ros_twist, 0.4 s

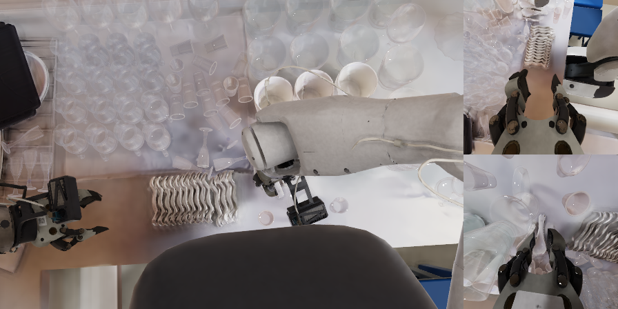R 311 -91 52, -14 -10 -98, -33 94 -4, 23. L 255 249 166, 14 -75 -64, -98 -19 0, 44. Camera 187 12 954, 20 -1 -98, -6 -100 0

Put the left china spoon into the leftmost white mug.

right_twist: {linear: {x: -0.009, y: -0.003, z: -0.081}, angular: {x: 0.00, y: 0.01, z: 0.00}}
right_gripper: {position: 0.019}
left_twist: {linear: {x: 0.000, y: 0.000, z: 0.000}, angular: {x: 0.00, y: 0.00, z: 0.00}}
left_gripper: {position: 0.044}
